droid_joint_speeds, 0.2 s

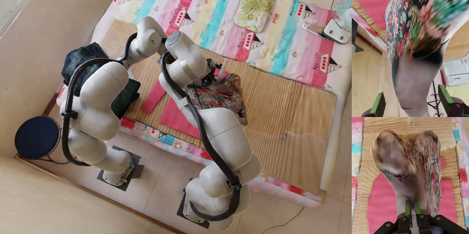R joints -26 17 73 -84 -47 74 128, 534 -90 482, 16 -53 -83, -99 -11 -12, 9. L joints 4 8 -9 -101 -46 97 -72, 558 46 402, -16 -73 -67, 98 -19 -4, 88. Camera 70 -92 1338, 25 11 -96, 38 -92 -1

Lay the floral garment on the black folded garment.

[0.00, 0.00, 0.00, 0.00, 0.00, 0.00, 0.00, 1.00, -0.07, 0.01, -0.06, -0.14, -0.04, 0.19, 0.03, 0.01]
